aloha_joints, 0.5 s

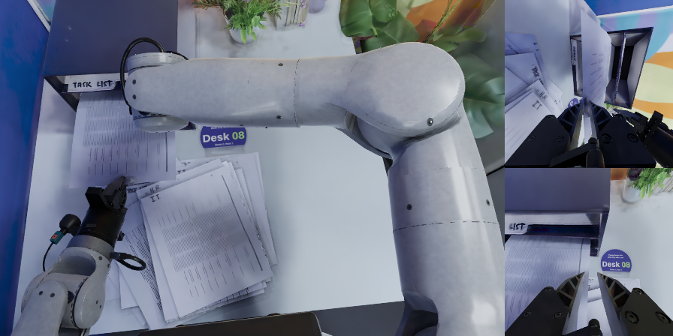R joints 3 -85 -15 -82 158 6 -67, 481 107 208, 42 8 -91, 2 -100 -8, 19. L joints 137 -59 -97 -132 -120 -4 18, 353 218 164, 89 -19 -42, 43 -1 90, 9. Camera 95 -14 853, 35 -4 -93, -10 -99 0
[2.398, -1.031, -1.691, -2.310, -2.102, -0.076, 0.311, 0.11, 0.054, -1.478, -0.256, -1.428, 2.758, 0.106, -1.167, 0.23]

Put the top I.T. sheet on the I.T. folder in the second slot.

[2.132, -0.998, -1.632, -2.237, -2.162, -0.109, 0.528, 0.00, 0.063, -1.250, -0.230, -1.709, 2.716, 0.072, -1.208, 0.24]
